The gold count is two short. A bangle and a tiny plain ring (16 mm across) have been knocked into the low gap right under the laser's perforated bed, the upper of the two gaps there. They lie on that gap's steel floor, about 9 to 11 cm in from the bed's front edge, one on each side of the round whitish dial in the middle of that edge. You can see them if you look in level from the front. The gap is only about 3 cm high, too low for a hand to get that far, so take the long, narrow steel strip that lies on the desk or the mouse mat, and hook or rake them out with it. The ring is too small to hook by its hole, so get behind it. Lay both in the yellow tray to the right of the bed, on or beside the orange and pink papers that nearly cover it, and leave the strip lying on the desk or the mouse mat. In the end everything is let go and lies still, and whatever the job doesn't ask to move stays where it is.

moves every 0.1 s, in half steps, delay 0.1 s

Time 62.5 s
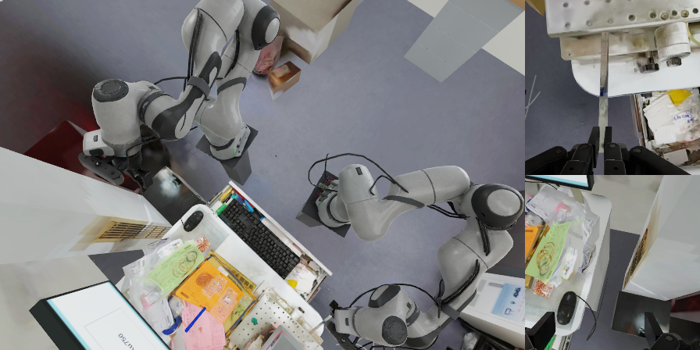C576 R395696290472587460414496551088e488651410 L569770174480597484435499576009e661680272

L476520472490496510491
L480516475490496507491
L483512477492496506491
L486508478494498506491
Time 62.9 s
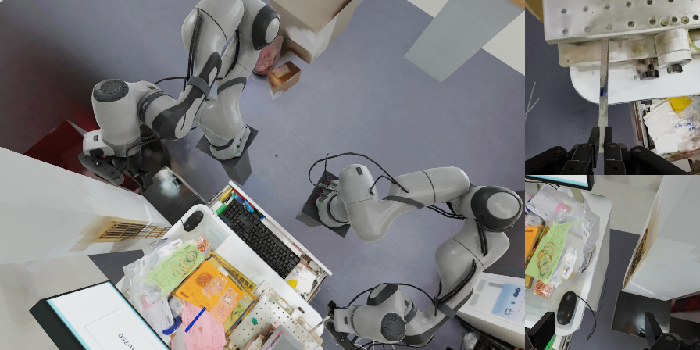C576 R395696290472587460414496551088e488651410 L567771173477595481435499576009e661682272

L489508479493498504491
L490508481495498503491
L491508480495498503491
L493508483
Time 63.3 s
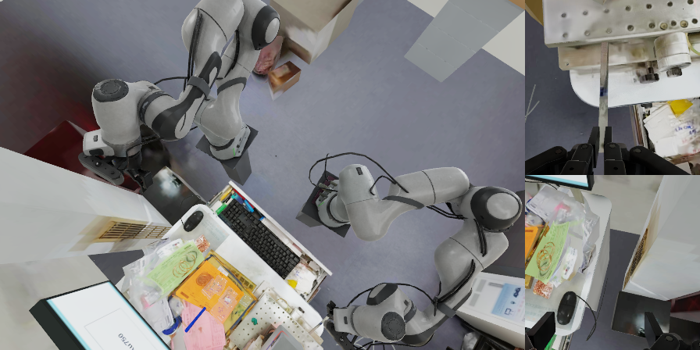C576 R395696290472587460414496551088e488651410 L567772172475595480435499576009e661683272

L497506486
L500502491
L502500495
hold
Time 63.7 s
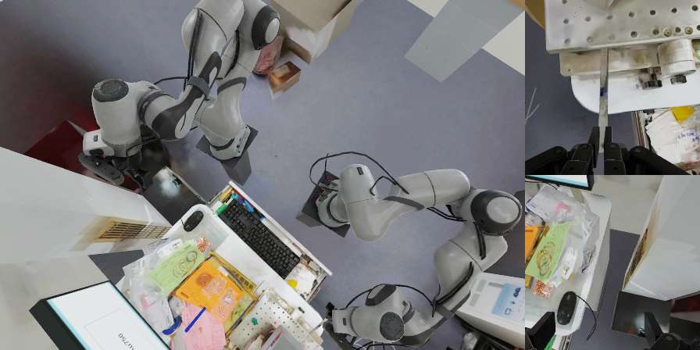C576 R395696290472587460414496551088e488651410 L565773170474594479434499576009e661683270

hold
L504500503
L504500503
L504500503
L504500503
L504500503
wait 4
